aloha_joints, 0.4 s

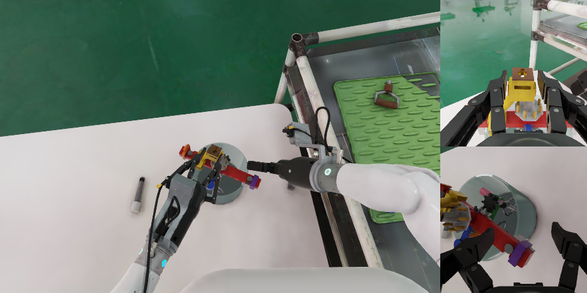R joints 88 -55 -80 61 94 42 -76, 560 -105 166, 39 46 -80, 11 -88 -46, 70. L joints -44 63 76 -82 80 -40 -31, 555 23 243, 90 -40 -18, -41 -91 1, 38. Camera 235 -3 1037, 40 1 -92, 2 -100 0
[-0.763, 1.094, 1.328, -1.430, 1.390, -0.697, -0.546, 0.39, 1.533, -0.961, -1.390, 1.068, 1.644, 0.726, -1.322, 0.72]

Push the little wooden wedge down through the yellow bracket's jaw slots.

[-0.738, 1.067, 1.334, -1.455, 1.417, -0.714, -0.554, 0.41, 1.533, -0.961, -1.390, 1.068, 1.644, 0.726, -1.322, 0.72]
